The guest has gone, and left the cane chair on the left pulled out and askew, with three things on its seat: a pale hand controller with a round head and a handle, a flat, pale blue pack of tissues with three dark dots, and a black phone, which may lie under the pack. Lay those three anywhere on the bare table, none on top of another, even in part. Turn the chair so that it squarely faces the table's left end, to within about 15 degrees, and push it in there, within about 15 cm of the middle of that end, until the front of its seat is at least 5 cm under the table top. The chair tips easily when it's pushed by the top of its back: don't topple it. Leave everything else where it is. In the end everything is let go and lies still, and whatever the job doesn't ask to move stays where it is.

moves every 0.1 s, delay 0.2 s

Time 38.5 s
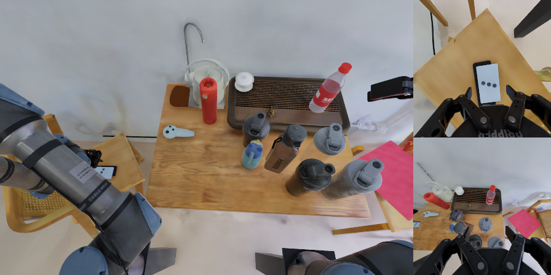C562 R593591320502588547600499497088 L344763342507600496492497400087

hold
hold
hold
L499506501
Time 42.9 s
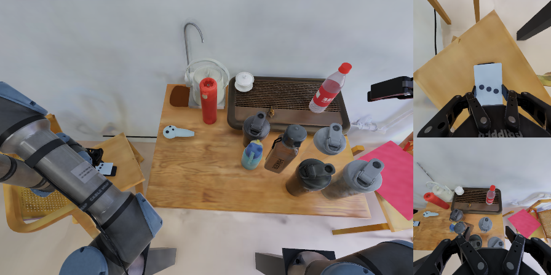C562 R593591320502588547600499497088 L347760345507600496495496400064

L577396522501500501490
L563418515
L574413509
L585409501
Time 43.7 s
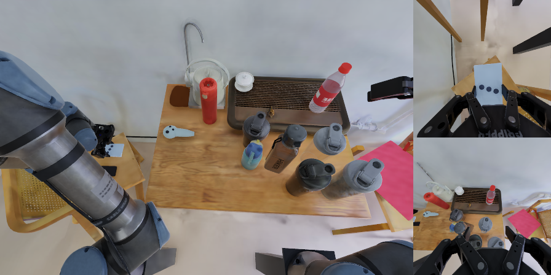C562 R593591320502588547600499497088 L380718352506600497495497400064

L587431470
L594432459501501500490
L603431445
L582447453
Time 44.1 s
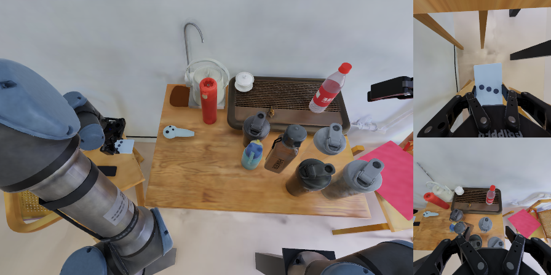C562 R593591320502588547600499497088 L400701346506600498495498400064

L583452444
L580459437
L581463429501500499490
L578468423
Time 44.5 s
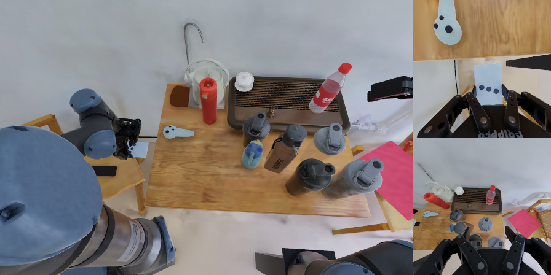C562 R593591320502588547600499497088 L422687334506600498494499400064

L571475423
L561483428
L550489436
L538494447
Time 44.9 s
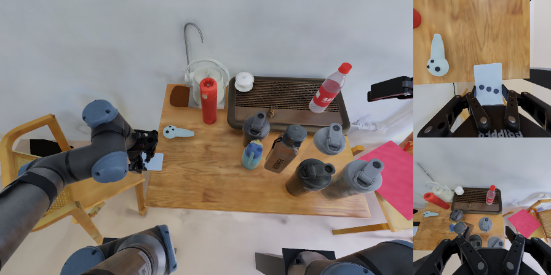C562 R593591320502588547600499497088 L441679316506600499494499400064

L526497461
L516499475
L509500486
L505500493
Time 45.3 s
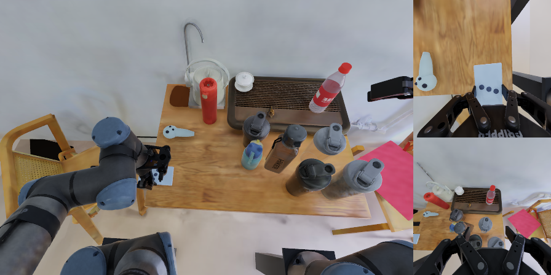C562 R593591320502588547600499497088 L449677304507600499494500400064

L503500496
L501500498
hold
hold
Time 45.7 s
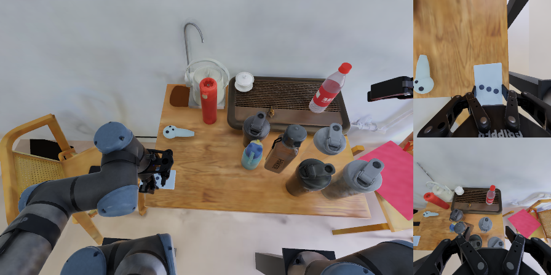C562 R593591320502588547600499497088 L450677302507600499494500400064

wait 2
L503505500
L506510500
L509514500
L511517500
L512519500
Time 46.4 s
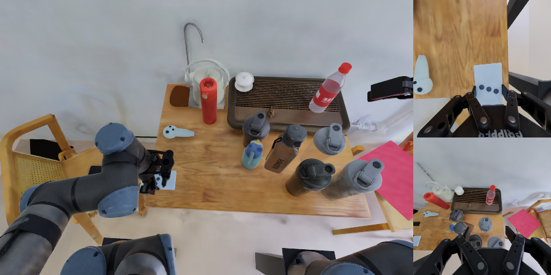C562 R593591320502588547600499497087 L451679302507600499494499400064

L512519500
L512520500
L512520500
L512520500
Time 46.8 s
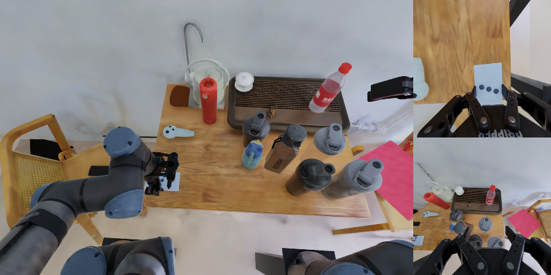C562 R593591320502588547600499497088 L454683302507600499494499400064

L512519499
L510515500
L507514500
L504514500
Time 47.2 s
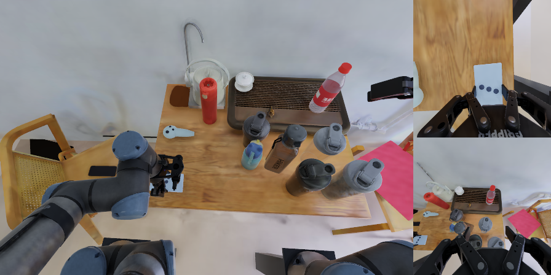C562 R593591320502588547600499497087 L457688302507600499494499400064

L502513500
L501512500
L501508500501500500517
L500505500501500500517
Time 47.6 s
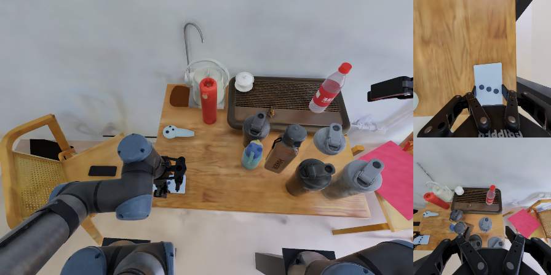C562 R593591320502588547600499497087 L458691302507600499494499400064

L500503500501500500517
L500501501500500500517
L500501501500500500515
hold
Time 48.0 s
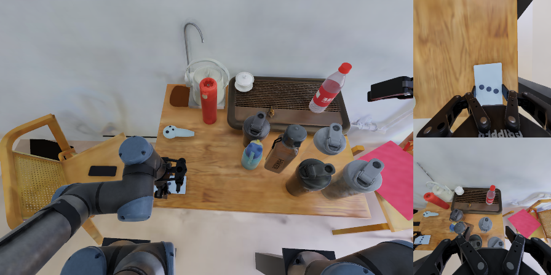C562 R593591320502588547600499497087 L458692302507600500494500400080

hold
hold
hold
hold
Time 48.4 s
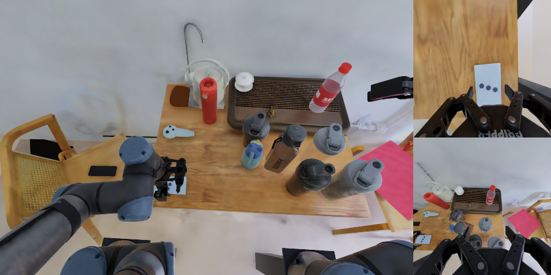C562 R593591320502588547600499497087 L458692302507600499494500400081

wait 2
L500496500500501500507
L500492499500500500507
L498488499500500500507
L495486499500500500507
L493485500
L491485500
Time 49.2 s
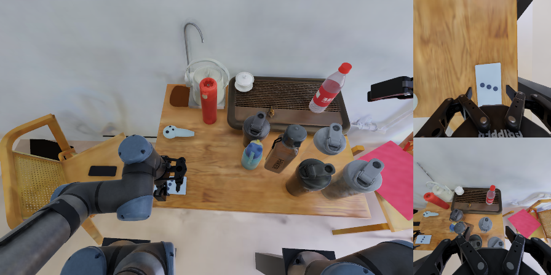C562 R593591320502588547600499497087 L458690302507600500494500400087

L490485500
L490485500
L492489500
L494492500
